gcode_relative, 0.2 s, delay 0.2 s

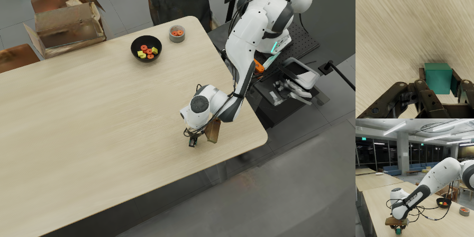R 662 272 21, 1 0 -100, 72 69 1, 32. Camera 1014 682 1303, -25 -38 -89, -85 53 0

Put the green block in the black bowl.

G91 G1 X-4.5 Y-43.6 Z16.9 A-0.1 B-0.3 C2.0 S0.0
